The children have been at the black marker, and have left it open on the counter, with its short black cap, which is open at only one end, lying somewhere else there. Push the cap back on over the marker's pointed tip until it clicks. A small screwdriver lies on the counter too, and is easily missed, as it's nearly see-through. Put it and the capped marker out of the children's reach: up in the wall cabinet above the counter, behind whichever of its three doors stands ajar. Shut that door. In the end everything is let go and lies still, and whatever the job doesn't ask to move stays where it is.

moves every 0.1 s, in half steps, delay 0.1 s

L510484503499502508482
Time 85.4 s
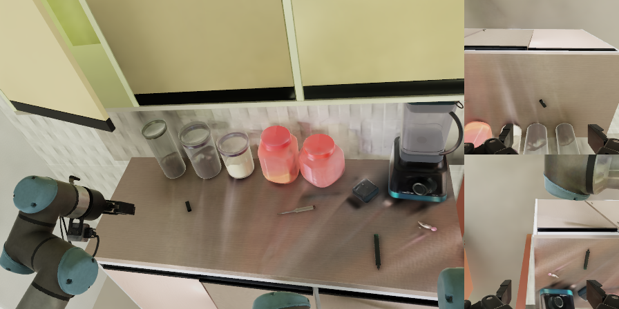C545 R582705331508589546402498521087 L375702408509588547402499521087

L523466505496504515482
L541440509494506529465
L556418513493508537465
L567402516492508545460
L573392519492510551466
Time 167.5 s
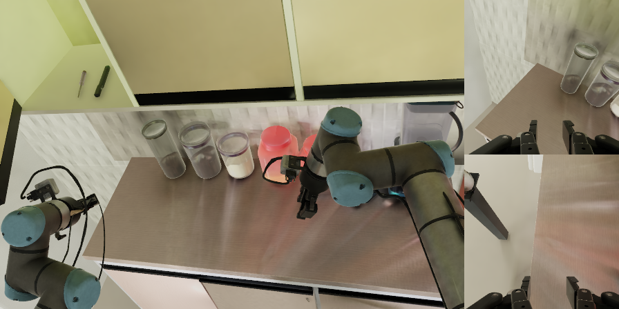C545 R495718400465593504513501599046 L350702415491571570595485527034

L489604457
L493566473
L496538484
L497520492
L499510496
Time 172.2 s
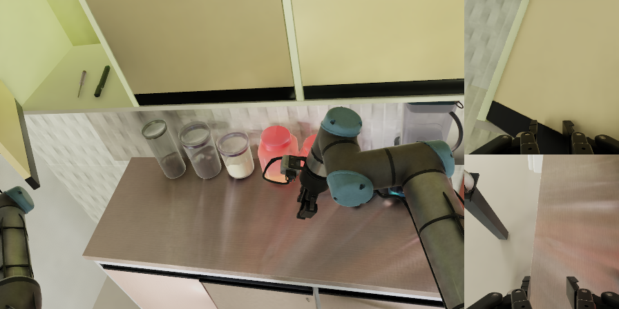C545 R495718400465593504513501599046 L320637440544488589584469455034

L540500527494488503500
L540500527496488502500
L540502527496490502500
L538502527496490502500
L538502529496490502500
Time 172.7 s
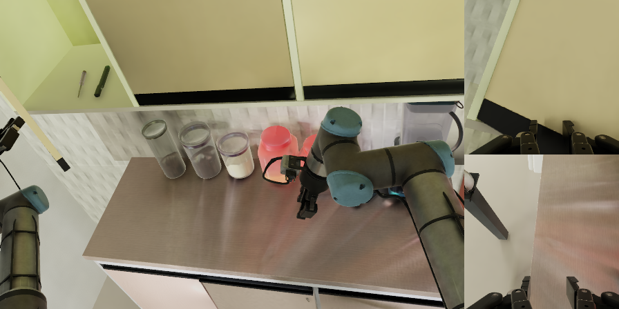C545 R495718400465593504513501599046 L326637444538491592587469461034

L536502530494490503500
L536500532494490503500
L536500532494490503500
L536500532494490503500
L534500532496490502500
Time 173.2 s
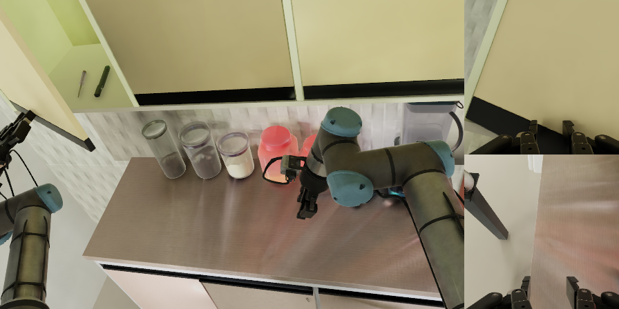C545 R495718400465593504513501599046 L332637448534494594589469466034

L532500530496490502500
L525500525496492502500
L523502523496494502500
L519502524496494501500
L519502524496494501500
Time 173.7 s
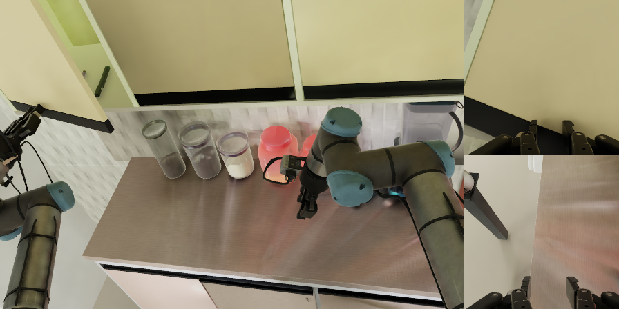C545 R495718400465593504513501599046 L337637453529496596591469471034

L517500522498494500500
L515500520498494500500
L514498518
L512498519498496502500
L512498517
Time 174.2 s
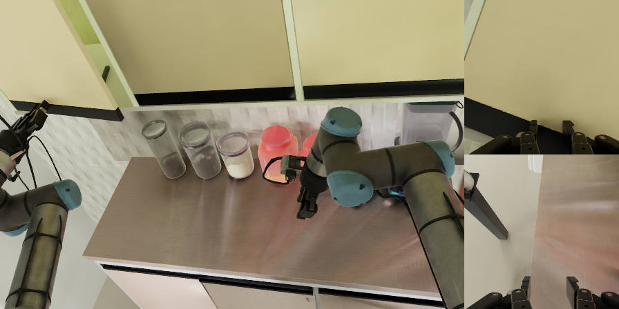C545 R495718400465593504513501599046 L339638456526498596591469474034

L510498515498496502500
L510498513
L507498511
L507496511
L507496509
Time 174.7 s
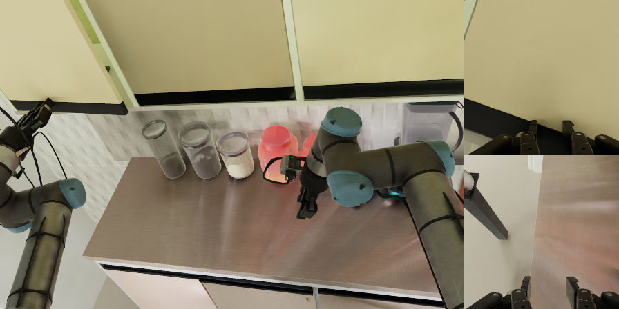C545 R495718400465593504513501599046 L341638458525499597592469476034

L507496509500498500500
L505498509
L505500509
L505498509498498500500
L505500509
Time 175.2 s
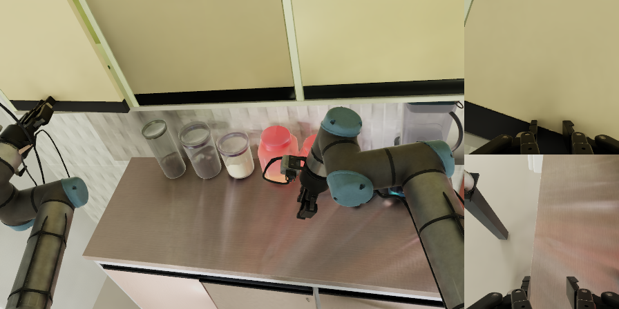C545 R495718400465593504513501599046 L342638459524499597592469477034

L505498509
L503498508498498500500
L503498508
L503498508
L505498507500498502500
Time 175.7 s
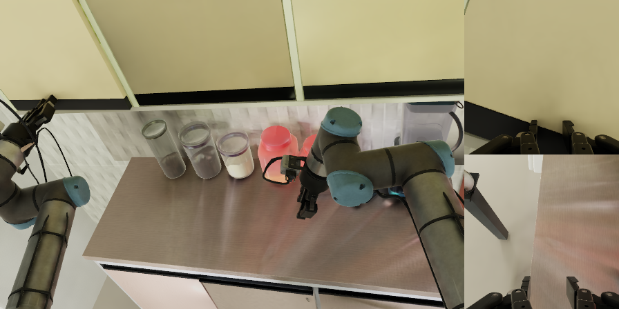C545 R495718400465593504513501599046 L342638460523500597592469478034

L505498505
L503498506
L502498504
hold
hold
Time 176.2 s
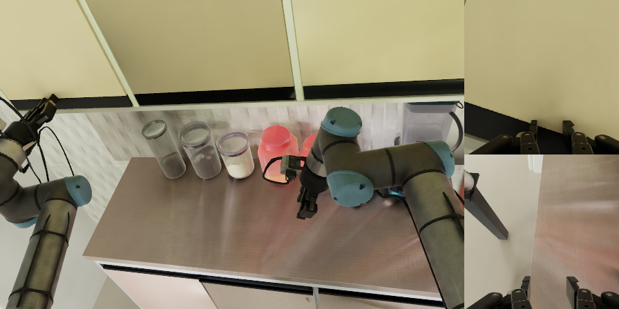C545 R495718400465593504513501599046 L343638461523500597593469479034

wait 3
L498500502
L501500504
hold
L501500504
hold
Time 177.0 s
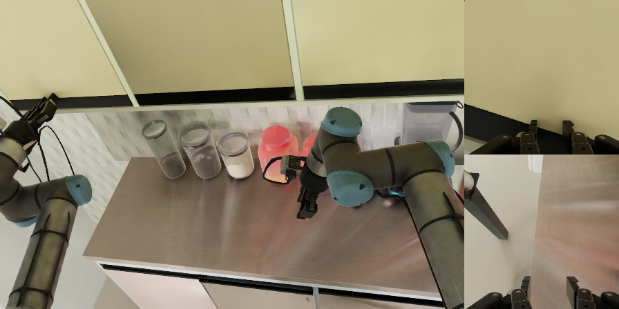C545 R495718400465593504513501599046 L343637461523500597593470479034

L500500500
hold
L500500498
L499502496
L499502494
L499502492
L499502492
L494478469
L487452445
L479418416500500500540
L475390394500500500540
L479406412500500500540
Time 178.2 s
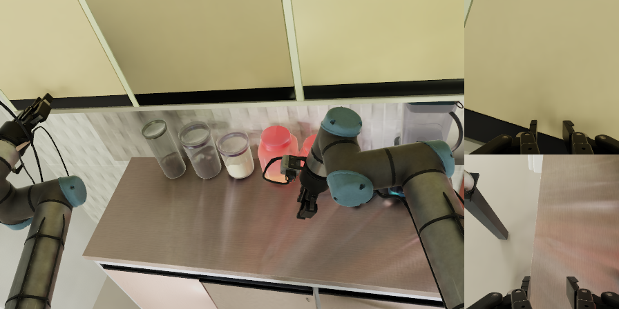C545 R495718400465593504513501599046 L342633456523500597593469478034

L486432435500500500540
L493460461500500500540
L495480478500500500529
L498490488500500500514
L497496494502500500513
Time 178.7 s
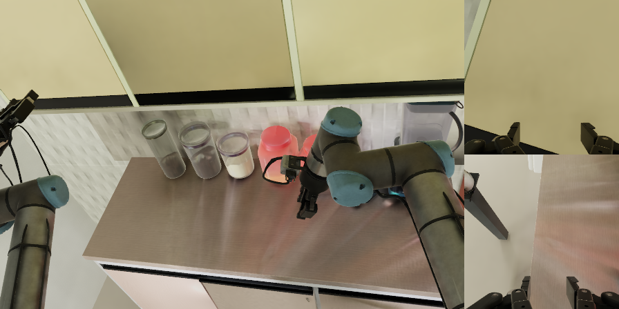C545 R495718400465593504513501599046 L340623447523500597593469478074

L500498498502500500508
hold
hold
L501504504
L501506504
